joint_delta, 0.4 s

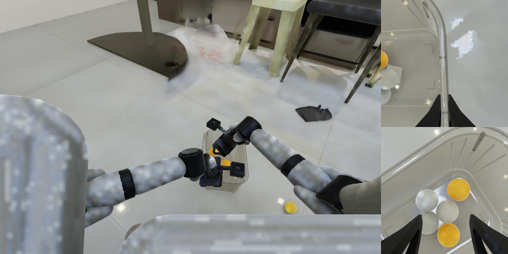R joints -14 15 -31 -86 -12 53 -37, 553 -62 104, 27 34 -90, 77 -64 -1, 53. L joints -20 30 -64 -107 -27 43 -49, 391 -38 118, 4 -35 -94, -98 15 -10, 7. Torso joints 18. Base. Camera 63 58 744, 69 0 -72, 0 -100 0

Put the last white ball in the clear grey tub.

R516619538276556633486507 L500500500500500500500495 B500500500
